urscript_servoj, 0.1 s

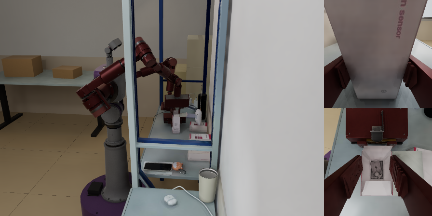R joints 33 101 -35 -81 -23 -37 136, 424 84 144, -6 49 -87, 99 15 1, 36. L joints -18 69 85 -115 -81 -73 6, 424 86 45, 14 -99 -8, -99 -14 0, 47. Camera 516 -1775 854, -10 93 -34, 99 10 0
servoj([0.5784, 1.7582, -0.6055, -1.4201, -0.4060, -0.6496, 2.3772]) # right
rq_move(154) # right
servoj([-0.3126, 1.1957, 1.4885, -2.0077, -1.4166, -1.2745, 0.1024]) # left
rq_move(124) # left

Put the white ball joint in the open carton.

rq_move(175) # right
rq_move(132) # left
